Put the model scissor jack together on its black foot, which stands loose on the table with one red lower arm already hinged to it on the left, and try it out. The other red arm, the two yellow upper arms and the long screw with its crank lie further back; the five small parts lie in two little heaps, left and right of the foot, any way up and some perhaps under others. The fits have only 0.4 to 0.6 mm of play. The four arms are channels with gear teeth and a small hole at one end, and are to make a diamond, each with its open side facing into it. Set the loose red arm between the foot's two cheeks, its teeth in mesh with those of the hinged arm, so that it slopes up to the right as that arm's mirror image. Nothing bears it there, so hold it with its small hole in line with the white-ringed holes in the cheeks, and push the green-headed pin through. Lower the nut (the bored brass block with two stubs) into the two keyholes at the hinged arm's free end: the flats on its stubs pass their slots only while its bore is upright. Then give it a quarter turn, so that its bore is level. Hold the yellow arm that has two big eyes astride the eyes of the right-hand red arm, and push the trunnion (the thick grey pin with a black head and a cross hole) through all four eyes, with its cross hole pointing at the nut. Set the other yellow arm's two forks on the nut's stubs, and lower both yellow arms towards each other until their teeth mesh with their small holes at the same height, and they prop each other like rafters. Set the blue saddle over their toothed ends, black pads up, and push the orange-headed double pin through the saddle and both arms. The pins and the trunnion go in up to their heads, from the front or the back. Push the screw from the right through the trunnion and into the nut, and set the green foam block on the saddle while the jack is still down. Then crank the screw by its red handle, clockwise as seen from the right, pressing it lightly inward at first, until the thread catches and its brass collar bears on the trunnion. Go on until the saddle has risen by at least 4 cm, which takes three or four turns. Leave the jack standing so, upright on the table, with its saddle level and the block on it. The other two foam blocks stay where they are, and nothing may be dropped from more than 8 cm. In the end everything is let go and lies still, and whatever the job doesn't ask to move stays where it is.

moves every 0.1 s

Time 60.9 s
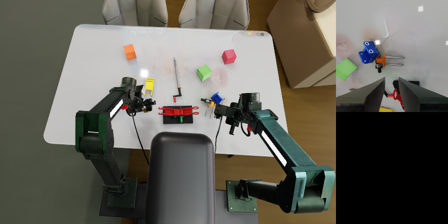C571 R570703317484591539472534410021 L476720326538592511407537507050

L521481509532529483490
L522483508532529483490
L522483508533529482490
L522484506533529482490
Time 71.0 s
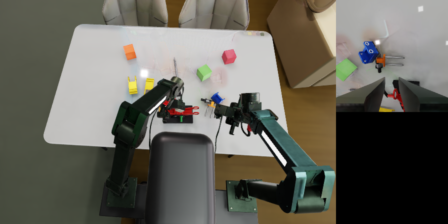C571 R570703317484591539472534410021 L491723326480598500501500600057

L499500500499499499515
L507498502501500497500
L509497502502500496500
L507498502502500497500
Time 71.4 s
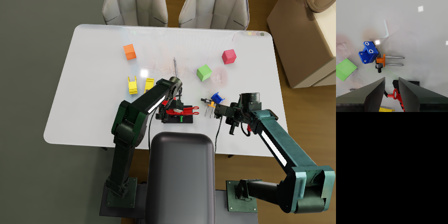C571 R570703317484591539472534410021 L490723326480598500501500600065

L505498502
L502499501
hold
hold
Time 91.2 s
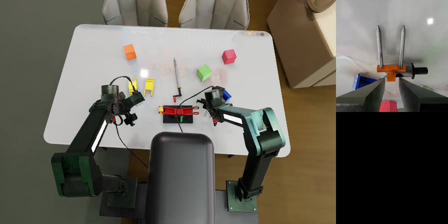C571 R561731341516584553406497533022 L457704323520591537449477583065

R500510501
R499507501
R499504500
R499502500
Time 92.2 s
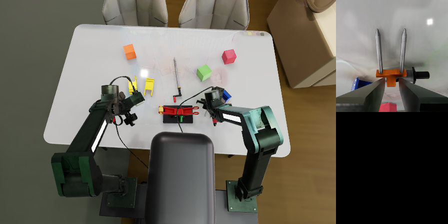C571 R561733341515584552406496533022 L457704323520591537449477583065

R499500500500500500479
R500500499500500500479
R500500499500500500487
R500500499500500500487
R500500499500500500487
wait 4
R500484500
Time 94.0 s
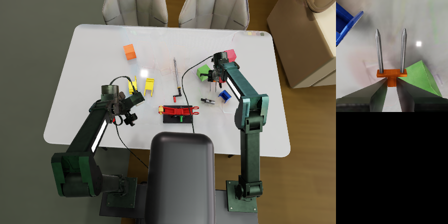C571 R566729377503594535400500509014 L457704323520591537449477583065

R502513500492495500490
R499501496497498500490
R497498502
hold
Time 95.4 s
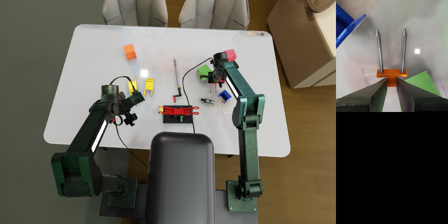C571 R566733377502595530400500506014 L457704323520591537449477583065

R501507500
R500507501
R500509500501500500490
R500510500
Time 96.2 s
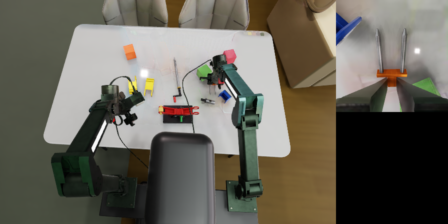C571 R566737377502595531400500506014 L457704323520591537449477583065

hold
hold
hold
R500500500501500500514
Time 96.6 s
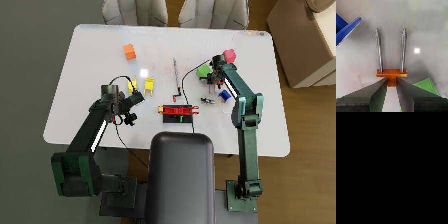C571 R566738377502595531400500506014 L457704323520591537449477583065

R500500500501500500508
R500500500500500500506
R500498501
R500498501
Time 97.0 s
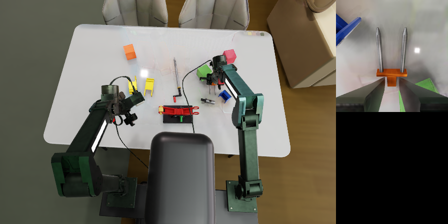C571 R566738377502595531400500506022 L457704323520591537449477583065

hold
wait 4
R500487498
R500473496
R500459496
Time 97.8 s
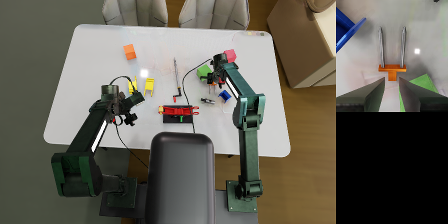C571 R566732376502595531400500506022 L457704323520591537449477583065

R500454496
R500472496
R499488498
R500499498
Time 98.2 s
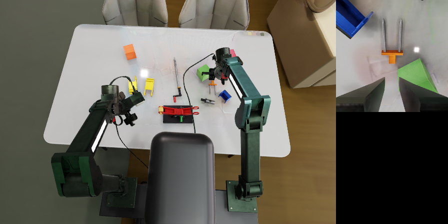C571 R566722375502595531400500505022 L457704323520591537449477583065

hold
hold
hold
R496502493497513502500 L497509517504487495500
R493503486495526504500 L494518535508475490500
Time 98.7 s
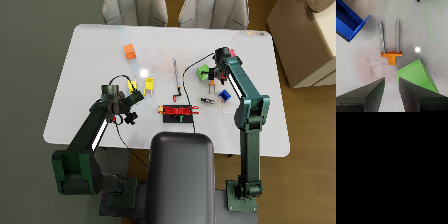C571 R565723374503596529401499514022 L457707326520589541442477578065

R490503482493534505500 L492522547511467487500
R490504481492536505500 L492520550513465487500
R492505480492538505500 L491519550514464487500
R493506479492538504500 L491520550514464486500
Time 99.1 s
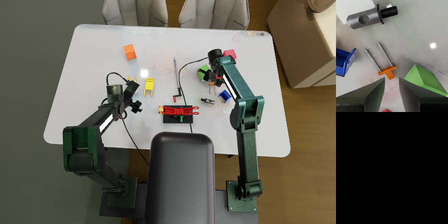C571 R560724367507598518416496553022 L454717343512580559412481544065

R493505479492538504507 L491519550514464486500
R493504479492538504507 L491518551514464486500
R492504479491538504500 L490517551515464486500
R492504479491538505500 L489518549515464486500
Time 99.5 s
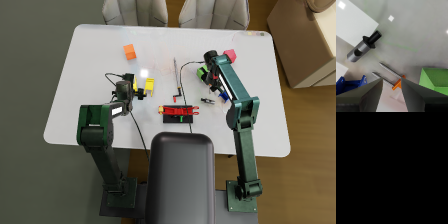C571 R557725361507600506448498585028 L452726361496570572400493501065

R491505477491537505500 L492510530510476491500
R491504477491537505500 L494501512505488496500
R491504478491537504500 L496497503503496499500
R490504477490537504500 L497499501
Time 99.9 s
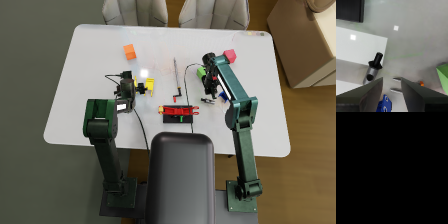C571 R553726354500600495490505599028 L451727366490566575401500487065

R490504477490537504500 L497499501
R490503477491537505500 L497500501
R494499486495525503500 L498500500
R497497495498512501500
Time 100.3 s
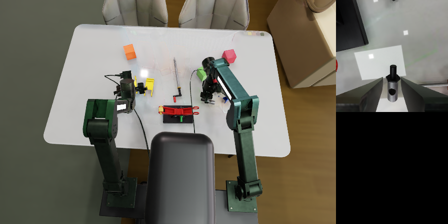C571 R549728348492599488524514596028 L451727366489565575401499486065

R500498499499504499500
R501498498
R502499497
R502501495
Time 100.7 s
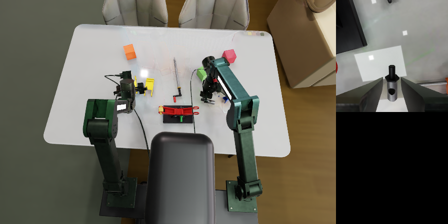C571 R549727349492599489527513595028 L451727366488565575401499486065

R502501496
R502501497
R501501498
hold
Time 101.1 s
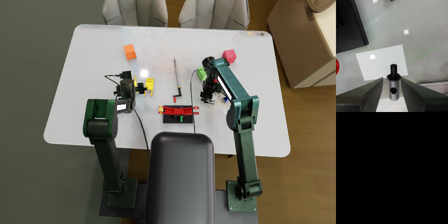C571 R549727348492599487527514595028 L451727366488565575401499486065

hold
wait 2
R500508500 L500508503
R500515500 L499515505
R500518500 L499516505
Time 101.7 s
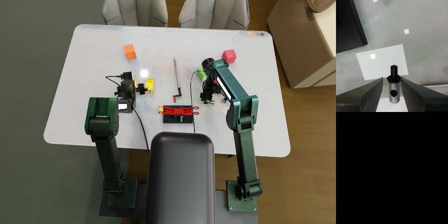C571 R549729347493599487527515595028 L451730367488565575401499485065

R499516501 L499511505
R499510502 L499505505
R500508501 L499505504
R500508500 L499506504
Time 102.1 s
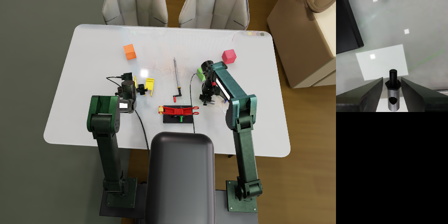C571 R549734347493599487527515595028 L450734368488565575401499485065

R500509501 L500506504
R499509501 L500506504
R499509501 L500506504
R500506501 L500504503
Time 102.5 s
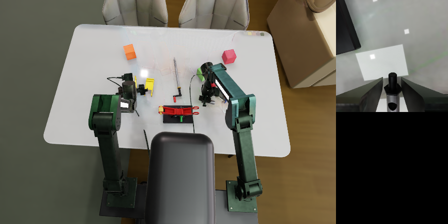C571 R549737347493599487527515595028 L450737369488565575401499485065

R500503501 L500502501
hold
hold
hold
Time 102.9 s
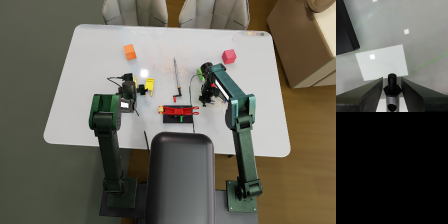C571 R549737347493599487527514595028 L450737369488565575401499485065

hold
R500500500500500500472 L500499501500500500460
R500500500500500500472 L500500501500500500460
R500500500500500500485 L500500500499500500460
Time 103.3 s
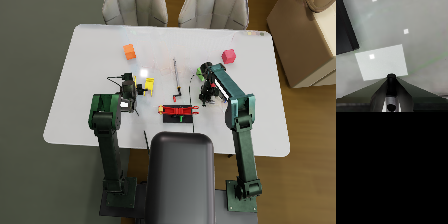C571 R549737347493599487527514595013 L450737370488565575401499485045

R500500500500500500488 L500500499499500500460
R500500500500500500488 L500501499499500500460
R500500500500500500488 L500501499500500500460
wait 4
R501485499501499501490 L501485499
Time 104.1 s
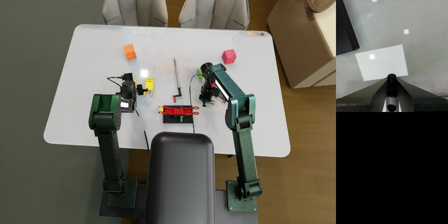C571 R549737347493599487527514595013 L450737369488565575401499485045

R502470498502497502490 L502469498499502500490
R508467492510488507490 L516456494499514501490
R514473487518480513490 L529450491500525502490
R515484486523476516490 L543459483498533503490
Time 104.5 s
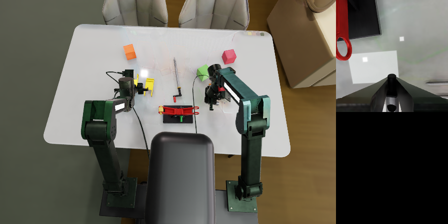C571 R553728340485599496511506599013 L456723365501568573400498503045

R512487490526474517490 L550466477497536504490
R504488487526473517490 L557473474498537504490
R500487484527472517490 L559476472498535503490
R496488481527472517490 L559481472499533503490
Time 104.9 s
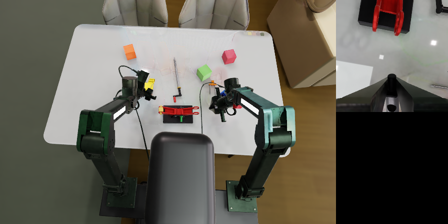C571 R557727330463592513483479596013 L475715355528572563410496544045

R494488481528472517490 L559483471499532503490
R489487479528472518490 L559486470499532502490
R487487477528472518490 L559487470498532502490
R483487477528472518490 L559488471499533502490
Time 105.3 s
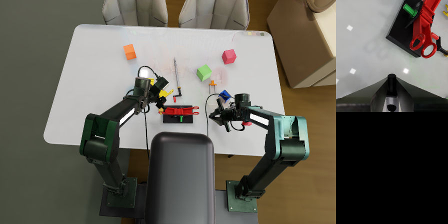C571 R554726319439576521463449578013 L496712343547576545434496575045

R481487477529472517490 L559490470499534502490
R477487477529472518490 L558495469498536501490
R475488477529473518490 L556499468497538502490
R472489479529473519490 L549501469496539502490
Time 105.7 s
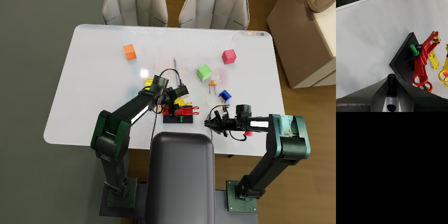C571 R547725308419556517457423547013 L517711332558579518473498596045

R471489480528473519490 L544501472496539502490
R468488482529473519490 L526500481497525500490
R466488483528473520490 L511498488499512499490
R478488491520482515490 L504497493499504498490
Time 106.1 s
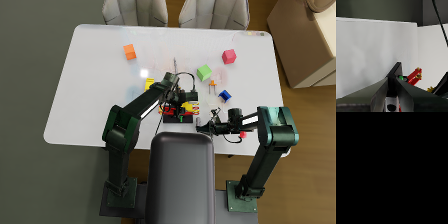C571 R537725302407538503463408514013 L524712327559581501498499600045

R491489498512492509490 L503497495499502498490
R498490502506498505490 L503497497499502498490
R498491503504500504490 L503497497
R498491503504500504490 L503497498
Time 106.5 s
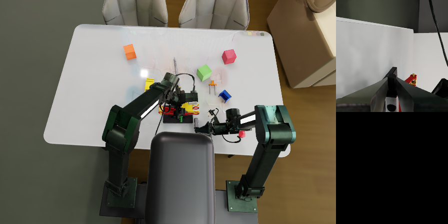C571 R535724300406534500466406505013 L524712326559581499500501600045

R498491503504500504490 L503497500
R499493502503500504490 L502497501
R499496501
R500498501
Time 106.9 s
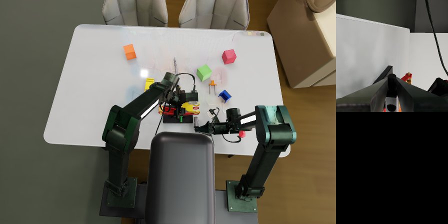C571 R535722301405530500470405502013 L525711326560580499500501600045

hold
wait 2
L501503500
L501506500
L500508500
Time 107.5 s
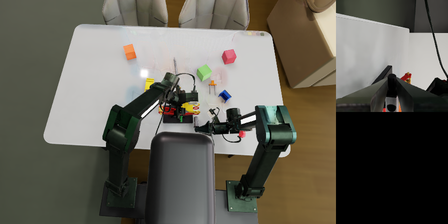C571 R535722301405530501470405502013 L525712326560580499501501600045

L500508499500498499490
L500507499
L500506501
L500505502500501500490
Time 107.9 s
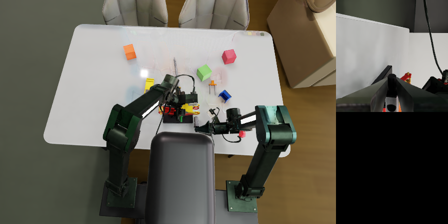C571 R535722301405530501470405502013 L525715326561580500500500600045

L501506502
L500506502
L500506501500502500490
L500506500
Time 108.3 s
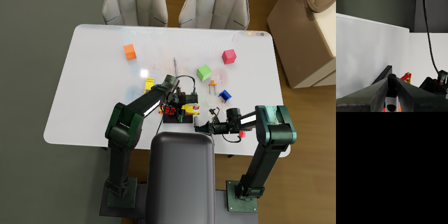C571 R535722301405530501470405502013 L526717326560580498502501600045

L499506499500500500490
L499506499500498500490
L499507499
L499507500
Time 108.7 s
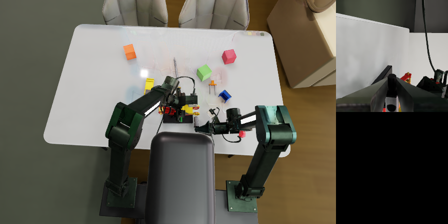C571 R535722301405530501470405502013 L526719326561579499502500600045

L498508500
L499506500
L498504500
L498502500
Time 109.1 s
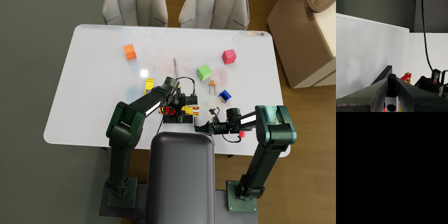C571 R535722301405530501470405502013 L526720326561579499502500600045

L498502500
L498502500
L498502500
L499502500
L499502500
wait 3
R500500502
R500500505500501499490 L499500500
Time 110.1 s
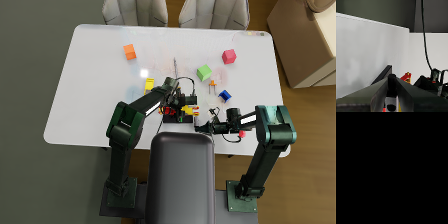C571 R535722301405530501470405502013 L525721326561580499501500600045

R501500507
R501500507500502499490
R501501506
R501501505
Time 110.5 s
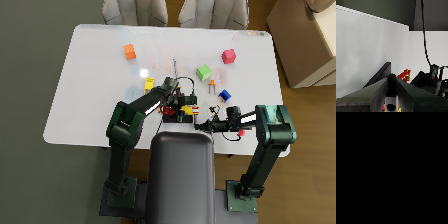C571 R535722304405530502470405501013 L525721326560580499501500600045

R500501504
R499500503
R500500503
R500499503
